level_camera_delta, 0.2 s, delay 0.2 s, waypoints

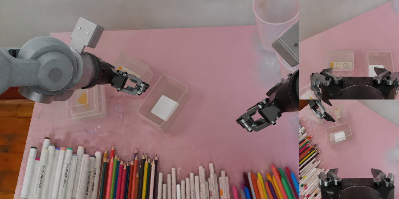R 34 707 279, -40 88 24, 74 16 66, 82. L -226 788 411, 23 91 34, 83 0 -56, 101. Camera 871, -21 89 40, 97 23 0

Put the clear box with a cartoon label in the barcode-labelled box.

R500500500500500501501 L482510516506499497500
